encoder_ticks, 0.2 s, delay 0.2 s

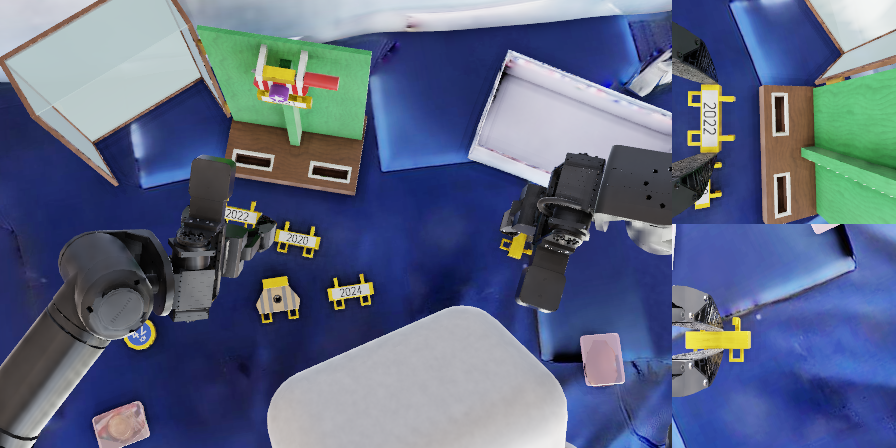R joints -47 -71 78 -120 35 -9 69, 296 -261 65, 1 1 -100, 45 89 1, 18. L joints -15 46 -35 -121 90 56 55, 385 140 76, 46 -18 -87, -34 -94 1, 68. Camera 151 33 1132, 18 -3 -98, -15 -99 0
1519,1242,2932,677,2442,1942,2836,18,1879,2577,1649,669,3075,2683,2673,68

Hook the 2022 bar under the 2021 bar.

1519,1242,2932,677,2442,1942,2836,6,2122,2590,1630,592,2534,2259,2418,56
